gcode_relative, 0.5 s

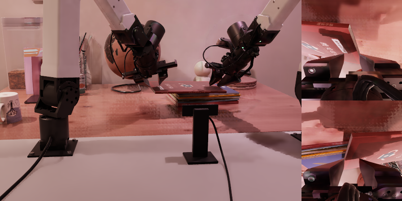R 358 -155 91, 63 35 -69, -27 93 23, 30. L 346 51 98, 70 -25 -67, 13 97 -22, 30. Camera -699 153 296, 97 -8 -24, -9 -100 0

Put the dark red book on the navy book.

T1 G91 G1 X55.7 Y-37.4 Z-5.0 A-0.8 B1.3 C1.3 S28.8
T2 G91 G1 X52.7 Y-36.2 Z-5.0 A0.9 B1.0 C0.9 S28.9
